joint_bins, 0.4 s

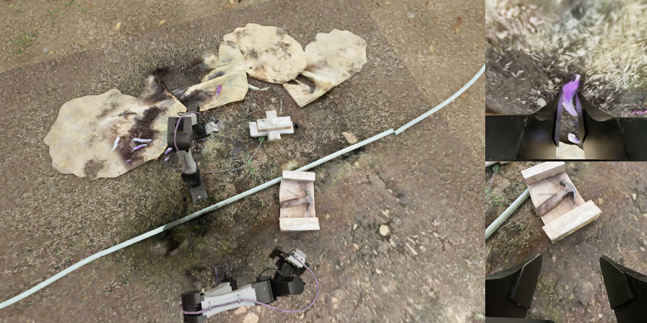R joints -9 61 50 -24 -43 -25, 310 -212 376, 69 58 -43, 64 -77 -1, 86. L joints 70 103 49 -34 11 75, 90 525 142, 19 -3 -98, -8 -100 2, 21. Camera 121 -145 1512, 11 31 -94, 94 -34 0

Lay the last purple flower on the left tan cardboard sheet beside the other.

128 128 128 128 128 128 255 128 123 175 83 133 105 0
